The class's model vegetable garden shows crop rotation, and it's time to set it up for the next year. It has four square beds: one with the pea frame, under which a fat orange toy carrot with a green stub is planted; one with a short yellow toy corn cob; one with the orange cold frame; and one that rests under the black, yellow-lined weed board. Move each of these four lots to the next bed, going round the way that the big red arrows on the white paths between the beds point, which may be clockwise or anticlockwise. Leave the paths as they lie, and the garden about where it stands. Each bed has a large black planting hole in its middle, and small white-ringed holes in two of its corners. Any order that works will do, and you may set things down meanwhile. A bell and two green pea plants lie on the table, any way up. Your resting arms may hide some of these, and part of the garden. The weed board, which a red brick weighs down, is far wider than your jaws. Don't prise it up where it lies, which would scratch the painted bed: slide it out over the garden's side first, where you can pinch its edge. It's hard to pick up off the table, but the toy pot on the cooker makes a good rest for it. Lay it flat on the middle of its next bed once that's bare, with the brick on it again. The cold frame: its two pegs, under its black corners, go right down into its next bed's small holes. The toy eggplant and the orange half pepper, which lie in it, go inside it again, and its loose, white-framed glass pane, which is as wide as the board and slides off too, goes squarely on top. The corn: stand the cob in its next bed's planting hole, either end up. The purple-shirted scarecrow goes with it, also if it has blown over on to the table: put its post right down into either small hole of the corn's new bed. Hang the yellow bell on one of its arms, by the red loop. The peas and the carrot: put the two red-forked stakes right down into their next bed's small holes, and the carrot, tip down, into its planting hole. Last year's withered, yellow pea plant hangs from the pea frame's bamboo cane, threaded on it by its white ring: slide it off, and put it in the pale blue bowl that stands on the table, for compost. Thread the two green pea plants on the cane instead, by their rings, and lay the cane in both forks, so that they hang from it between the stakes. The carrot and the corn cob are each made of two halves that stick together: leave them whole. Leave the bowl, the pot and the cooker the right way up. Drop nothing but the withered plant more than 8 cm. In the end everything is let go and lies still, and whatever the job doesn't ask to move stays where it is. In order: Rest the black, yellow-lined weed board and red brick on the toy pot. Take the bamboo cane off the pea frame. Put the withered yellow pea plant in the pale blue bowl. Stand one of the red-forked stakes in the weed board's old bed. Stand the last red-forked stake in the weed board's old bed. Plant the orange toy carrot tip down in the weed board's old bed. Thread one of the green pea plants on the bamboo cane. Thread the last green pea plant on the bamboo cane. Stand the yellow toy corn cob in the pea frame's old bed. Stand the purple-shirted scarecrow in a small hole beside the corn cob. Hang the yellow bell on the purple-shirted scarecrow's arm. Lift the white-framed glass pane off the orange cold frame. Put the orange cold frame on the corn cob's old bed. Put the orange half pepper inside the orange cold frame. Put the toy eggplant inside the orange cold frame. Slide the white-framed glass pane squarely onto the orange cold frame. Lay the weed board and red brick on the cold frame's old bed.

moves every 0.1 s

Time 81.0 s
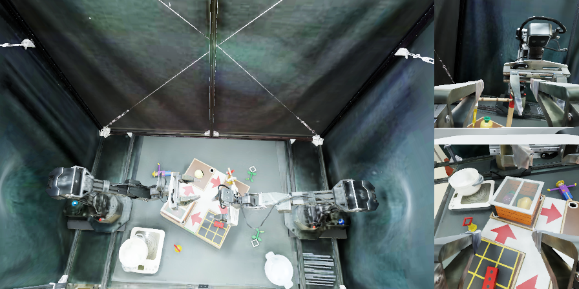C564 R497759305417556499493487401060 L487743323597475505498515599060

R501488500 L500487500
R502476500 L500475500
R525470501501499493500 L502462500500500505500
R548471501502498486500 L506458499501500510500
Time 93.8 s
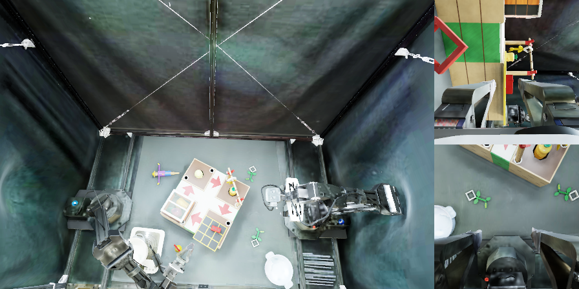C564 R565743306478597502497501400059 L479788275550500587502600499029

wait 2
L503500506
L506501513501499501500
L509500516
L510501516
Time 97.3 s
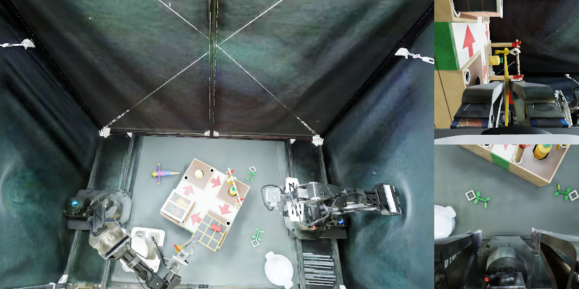C564 R565743306478597502497501400059 L483771282549499587500600501003

L475428496500505498498
L456440492499509498498
L437470486499512499498
L428495484500514500498
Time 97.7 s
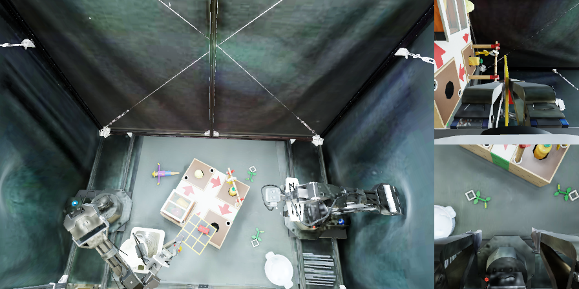C564 R565743306478597502497501400059 L467755279558499581501600500003

L424511485500514500498
L424516486500514501498
L424517488500513501498
L423518488501513501498
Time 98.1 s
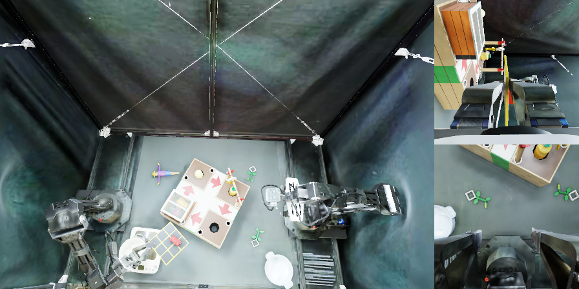C564 R565743306478597502497501400059 L439761273572499569501600499003

L423518488501513501498
L423518488501513501498
L427517489501512501498
L430517489502511501498
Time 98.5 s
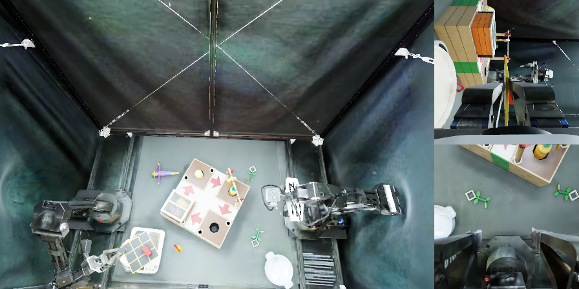C564 R565743306478597502497501400059 L412767268584500555501600498003

L444524492503509500498
L456531494502506500498
L475536497
L489538498
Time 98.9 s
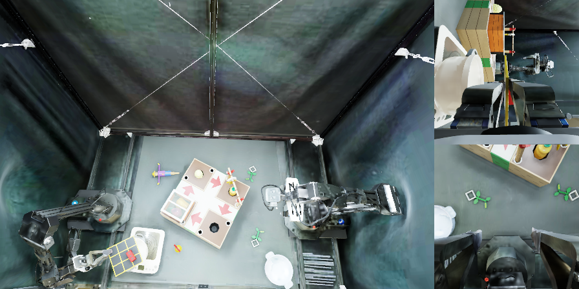C564 R565743306478597502497501400059 L399777267588499548501600500003

L496532499
L497526498
L497516499
L497508499
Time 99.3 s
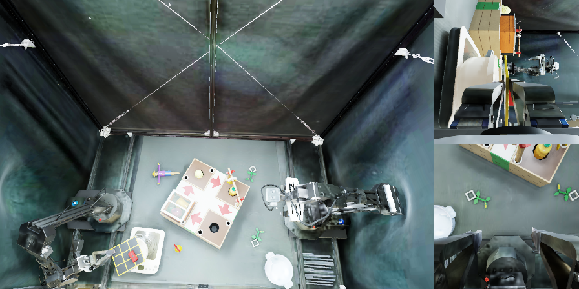C564 R565743306478597502497501400059 L399784267587500549501600499003

L498504499
L498504498
L498504498
L497503498
L498503499
L498503498
L498507498
L497512497
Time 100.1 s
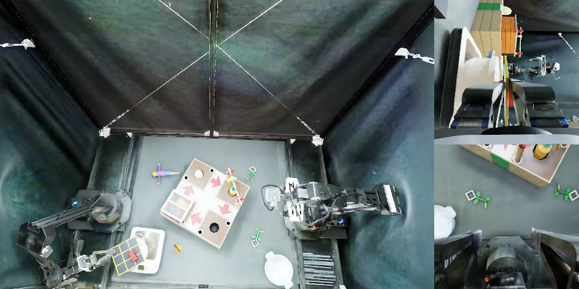C564 R565743306478597502497501400059 L399784267587500549500600498003

L498515498501500498498
L498517498502500497498
L500500500500500500498
hold
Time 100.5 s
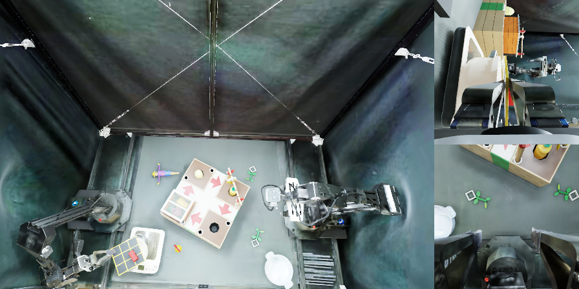C564 R565743306478597502497501400059 L399785267587502549500600496003

hold
L500499501
L501499502
L501498502
L502498503
L502497503
L502497504
L503496504
L503496504
L503496504
L502497504
L502497503
L504496508501502499498
L505495512503505499498
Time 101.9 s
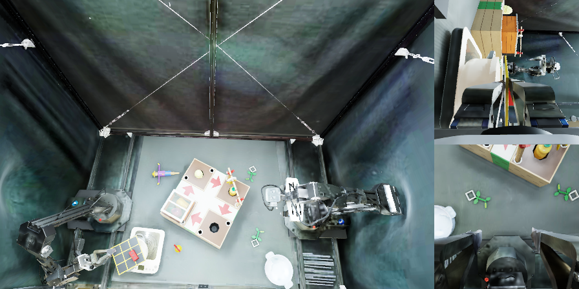C564 R565743306478597502497501400059 L399785268588500547501600498003

L504497512502510499498
L503500511501514499498
L502504508501514499498
L501506507501513499498
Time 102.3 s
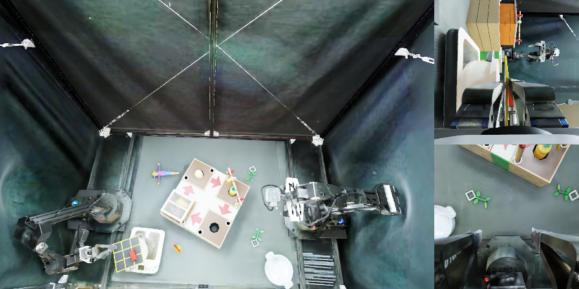C564 R565743306478597502497501400059 L400785271594498533502600500003

L501507504500508500498
L502508503500503500498
L502505503
L503501503
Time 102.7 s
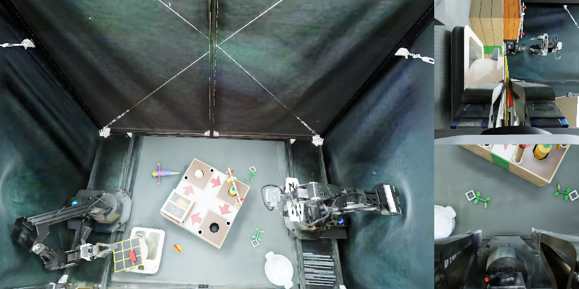C564 R565743306478597502497501400059 L399787271596499527502600499003

L502499503
L503499503
L503499503
L503499503
L502500503
L502500502
L501500502
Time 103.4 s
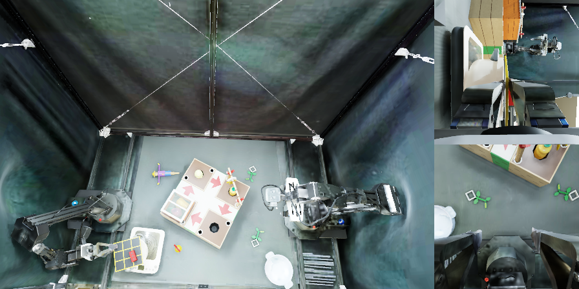C564 R565743306478597502497501400059 L400787271596498528502600499003

hold
hold
hold
L501498502500500500526
L502497504501500500526
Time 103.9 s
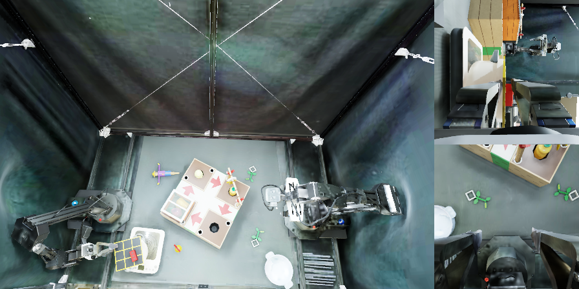C564 R565743306478597502497501400059 L400787272596498528502600500018

L502497503500500500517
hold
L489499497
L478500492
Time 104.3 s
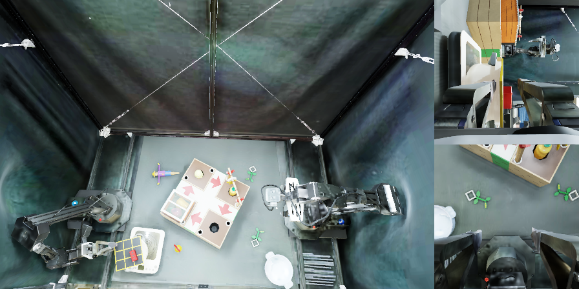C564 R565743306478597502497501400059 L400787273596497529503600500027

L457498484
L440498477498502501500
L459476470482506504500
L486454466468509507500
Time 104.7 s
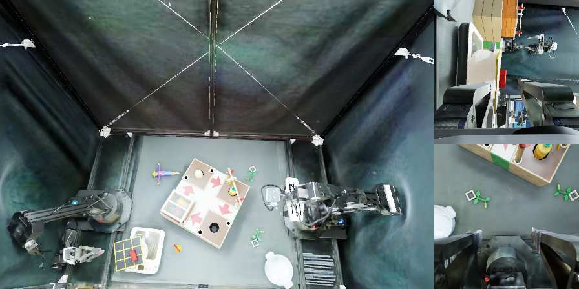C564 R565743306478597502497501400059 L385782265597502525501599488027

L511438464458511510507
L522432463454512510507
L528430464452512510507
L529429464452512509500
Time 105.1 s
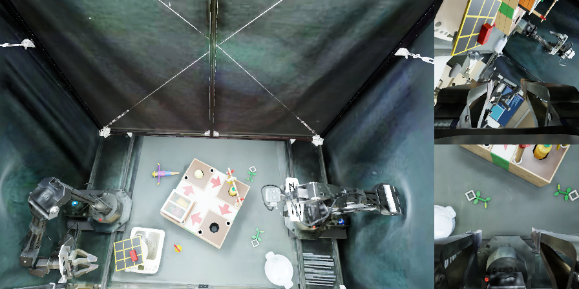C564 R565743306478597502497501400059 L393760253597523504484578440036

L529428464452513509505
L528426462451513509500
L527424461451513509500
L527421460451513509500
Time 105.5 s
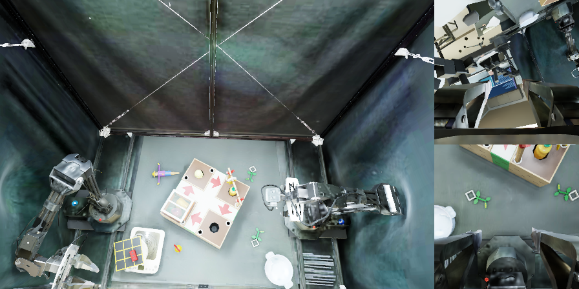C564 R565743306478597502497501400059 L403736241592530474465532412039

L528419461451513509500
L527417462451513508500
L532418469449511508500
L537419475447509509500
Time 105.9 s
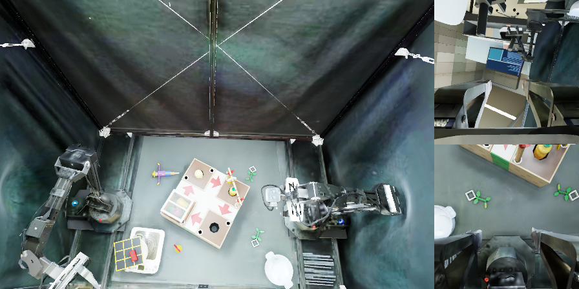C564 R565743306478597502497501400059 L415712230584518449454473415039

L548442501451500510500
L555464523457493512500
L554489542469486512500
L550509550479484512500
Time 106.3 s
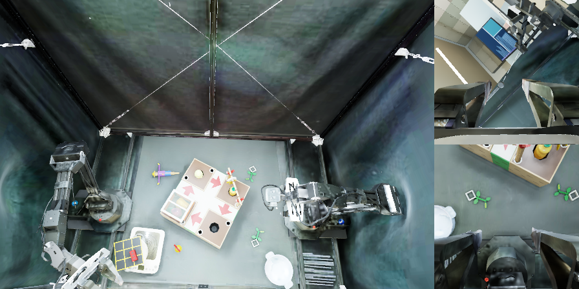C564 R565743306478597502497501400059 L435704239588508454472430434039

L547519553484483512500
L547522555485482513500
L547523555485482513500
L547523555485482513500
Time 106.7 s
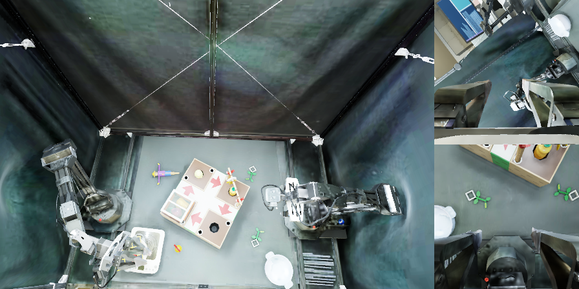C564 R565743306478597502497501400059 L452714260595518474500418443039

L547522554484482513500
L548523554484482513500
L548523553484482513500
L549522552484482512500
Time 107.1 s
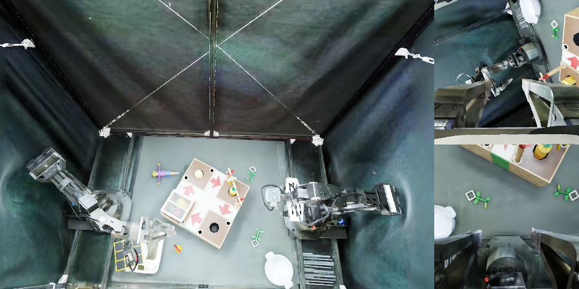C564 R565743306478597502497501400059 L469725282594533494528413460039

L550517552484482511500
L551515553484482510500
L551513554484482510500
L552513553483482509500
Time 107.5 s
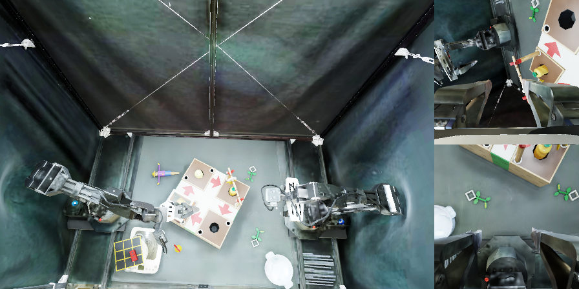C564 R565743306478597502497501400059 L486736303586550510551416482039

L552512553483481509500
L553512554484481508500
L553513552485482508500
L553514552486483507500
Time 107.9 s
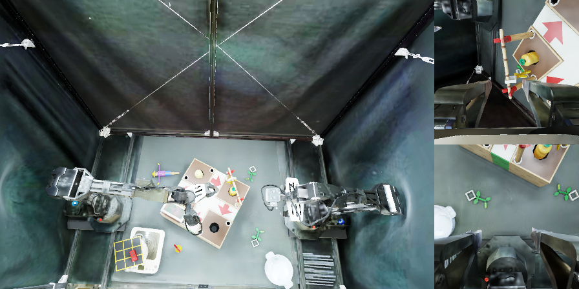C564 R565743306478597502497501400059 L503747322573566520565425510039

L550517538490488503500
L546521525494493500500
L537519512497498498500
L530514505498500497500
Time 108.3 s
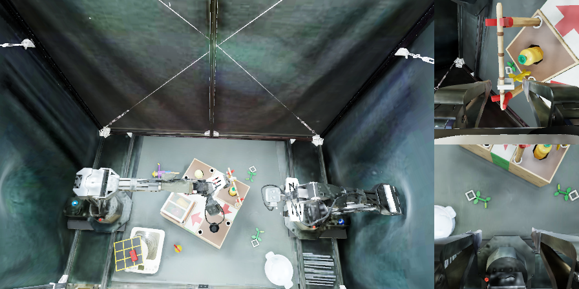C564 R565743306478597502497501400059 L515760332565572522570431521039

L521500501499501496500
L514489500499501495500
L510481499499500494500
L509480499500500494500
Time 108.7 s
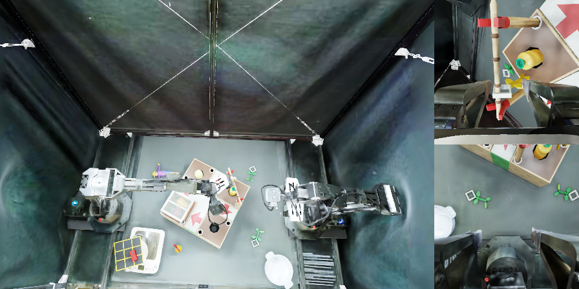C564 R565743306478597502497501400059 L517764332564573522571432521039

L509479498500500494500
L509480498500500494500
L507484497499500495500
L504489498499500497500
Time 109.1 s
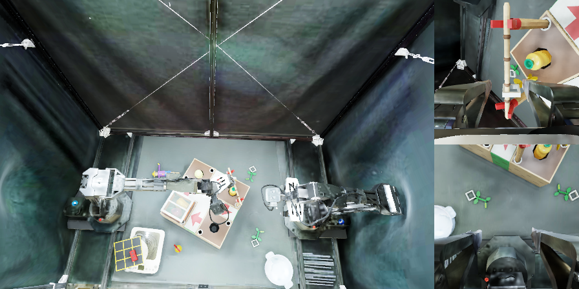C564 R565743306478597502497501400059 L519761332567571522568430521039

L502493498
L501496498
L500497499
L500498499
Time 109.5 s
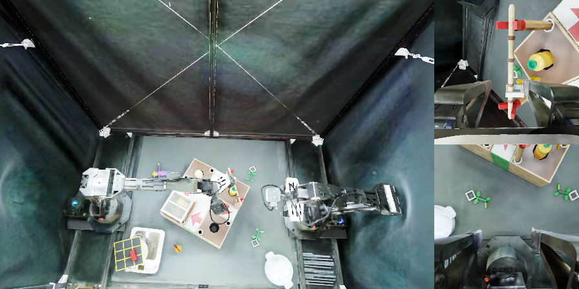C564 R565743306478597502497501400059 L520760332568570521567429521039

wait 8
L505507501
L510515502
L513520502
L514524501
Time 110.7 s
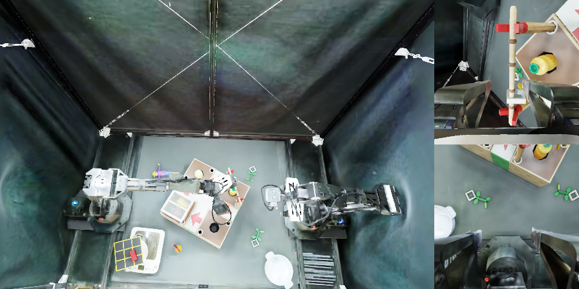C564 R565743306478597502497501400059 L523762332568570521567428521039

L508517501
L504510500
L501507500
L502507501
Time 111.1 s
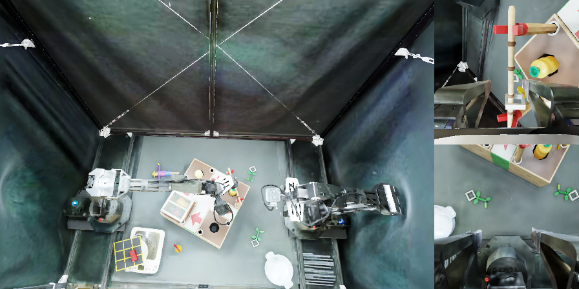C564 R565743306478597502497501400059 L524764332568570521567428521039

L502507501
L501507501
L501507500
L501505500
L501504500500500500461
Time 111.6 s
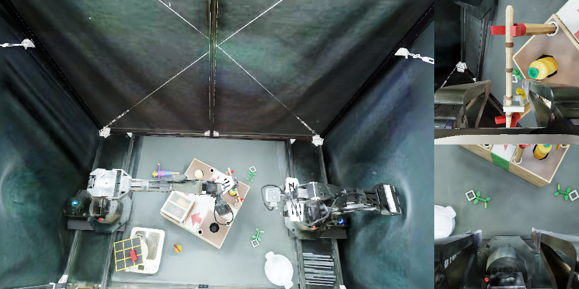C564 R565743306478597502497501400059 L524765332568570521567429521032

L500503500500500500461
L500502500501501500475
L499502500501500501495
L499503500500500501495
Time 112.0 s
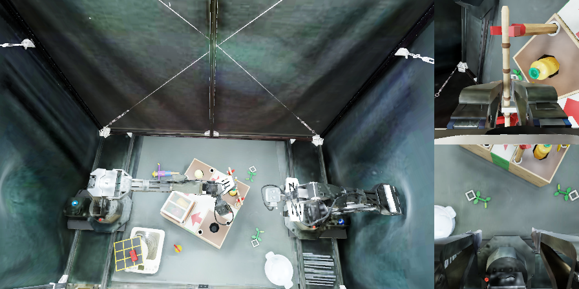C564 R565743306478597502497501400059 L525765332568570521567428520006

L499502500500500500495
hold
hold
hold
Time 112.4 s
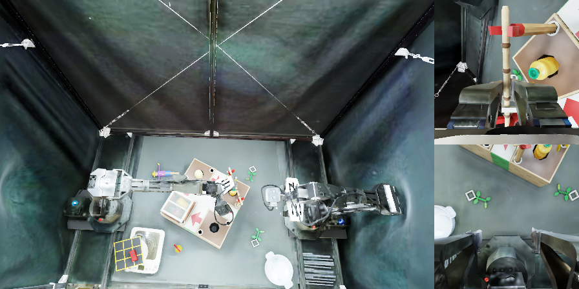C564 R565743306478597502497501400059 L525765332568570521567428520006

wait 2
L499492499
R500499500 L499483500
L499468500
L500452499
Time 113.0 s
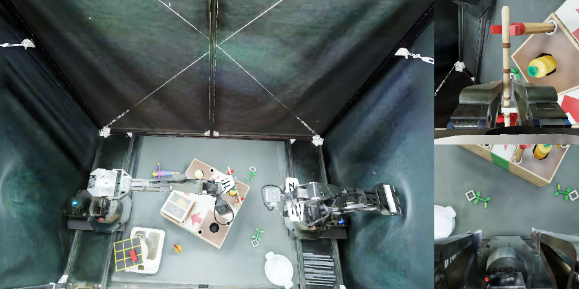C564 R565743306478597502497501400059 L524762332566572521569430521006

L501434498501501497495
L500422496501502496495
L497425475501513497495
L495431455501523497495
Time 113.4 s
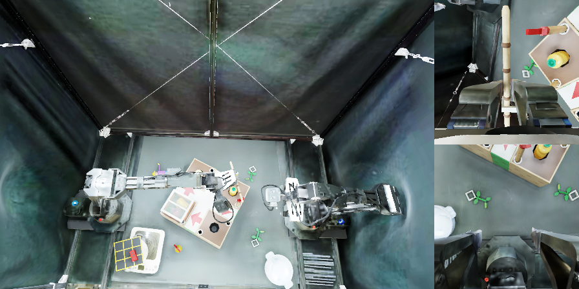C564 R565743306478597502497501400059 L524745331567572519569430517006

L494448434500533497495
L493464422499538497495
R494503492497493501495 L492473419498540497495
R489507483493485502495 L491475420498539497495
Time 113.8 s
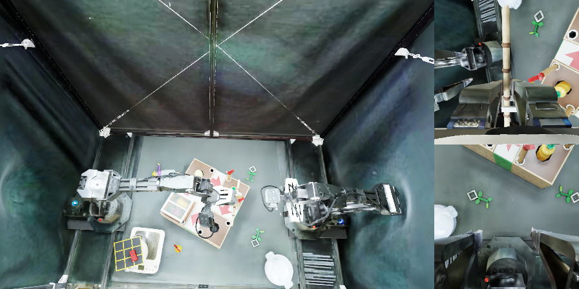C564 R564744304477597499502499400056 L521733303568572484569430481006

R478513469487475506484 L490476426498536498495
R471518460482468510486 L491478431498534498495
R463516456479467517479 L493484439499530499495
R458512455477469522485 L494488445499527499495
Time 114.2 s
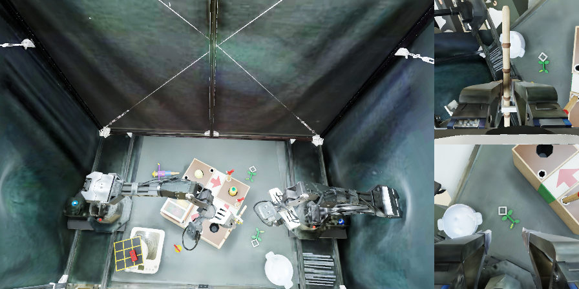C564 R553748291469590468544484412033 L517728281557571458556429457006

R452503463478476528488 L495499459499521499495
R448498471480482532494 L497510471499515499495
R451495486484491531500 L499513484499508499495
R455493497487498529500 L500517492499503500495
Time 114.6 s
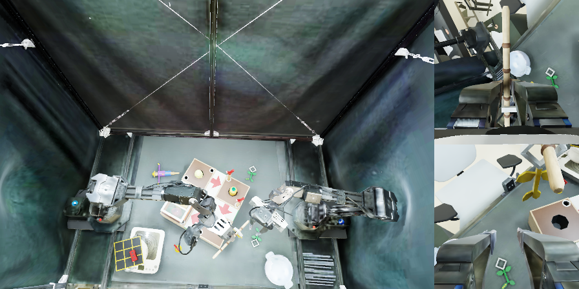C564 R535748281450565442570490429024 L516731273550570449548428449006

R465495505491502522500 L500512495
R472495509494505517500 L499504495
R485498506496504509500 L499498496
R494499504498503504500 L498497495
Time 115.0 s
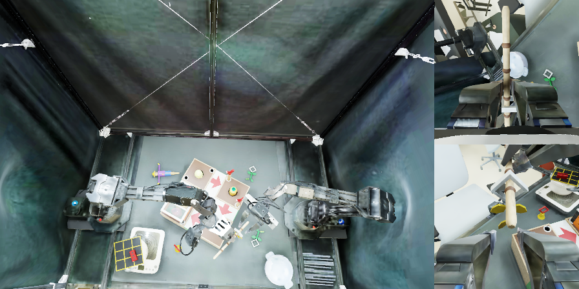C564 R526747283438551440569499428024 L516734272550570449549429450006

L498496495
L498496495
L498497496
L499498499
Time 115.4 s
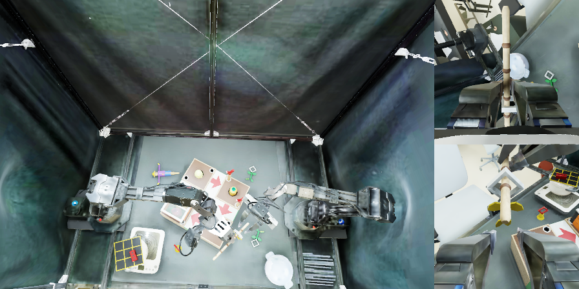C564 R526747283438551440569499427024 L516733271550570448548428450006

L499497500
L499498500
hold
L500497500
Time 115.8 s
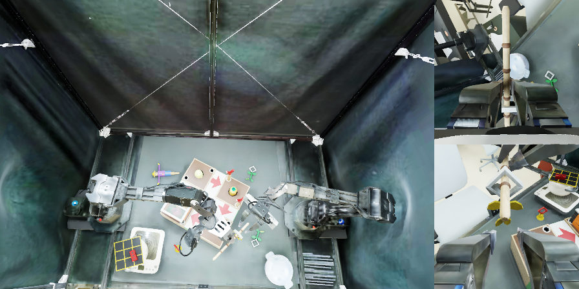C564 R526747283437550440568499427024 L516733271550570448548428449006

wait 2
R493500492
R487500484499499500500
R483500478
R482498477498498501500
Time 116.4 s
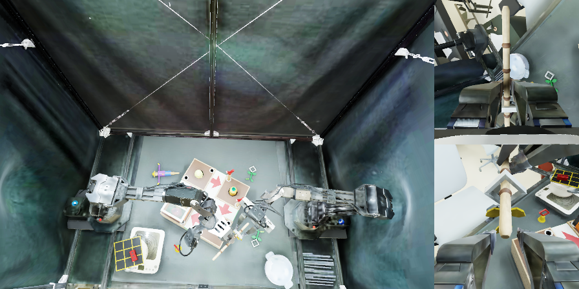C564 R523749279438550440568498427024 L516733271549570448548428449006

R488497486
R494496493
R497496497
R497496498
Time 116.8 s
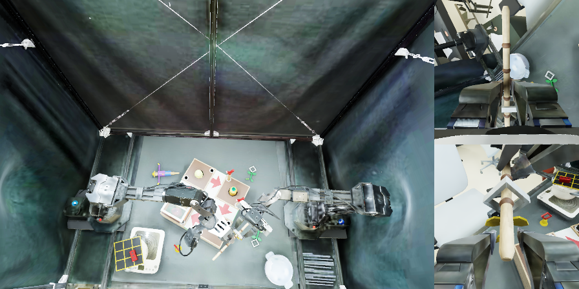C564 R521749277438549439568497427024 L516733271550570448548428449006

R497496498
R498495498
R498495498
R499496498
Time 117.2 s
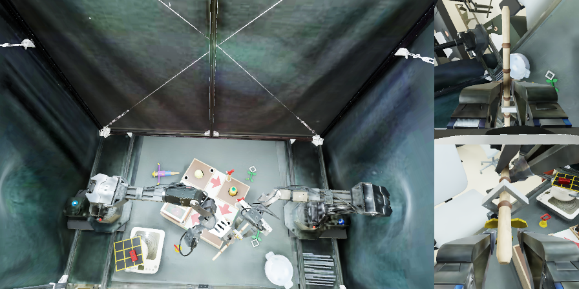C564 R520748277437549439569498427024 L516733271550570448548428449006

R499498498500500500476
R499500498500500500476
R500500499501500500489
hold
